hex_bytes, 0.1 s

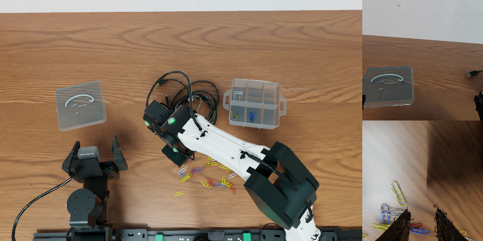R -21 850 204, 0 100 -1, 66 1 75, 17. L -238 731 200, -11 13 99, 99 -2 11, 86. Camera 897, -3 94 34, 100 3 0

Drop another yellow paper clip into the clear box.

8087E381A8008027B1CA4800800800800800800021
